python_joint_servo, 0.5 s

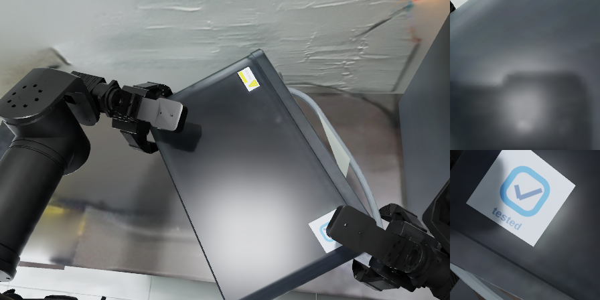R joints 100 -167 -69 -118 -122 38 -67, 237 69 196, 26 19 -95, 89 -43 16, 83. L joints 139 107 125 -78 -12 -14 -57, 457 473 199, 21 -13 -97, -94 25 -24, 87. Camera 153 196 883, 33 19 -92, 8 -98 -18
right.servo_j([1.752, -2.919, -1.207, -2.057, -2.133, 0.656, -1.163])
right.gripper.move(0.083)
left.servo_j([2.420, 1.866, 2.184, -1.366, -0.203, -0.243, -0.998])
left.gripper.move(0.087)

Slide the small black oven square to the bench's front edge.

right.servo_j([1.734, -2.911, -1.237, -2.028, -2.108, 0.681, -1.161])
right.gripper.move(0.082)
left.servo_j([2.453, 1.839, 2.167, -1.401, -0.176, -0.228, -1.017])
left.gripper.move(0.082)
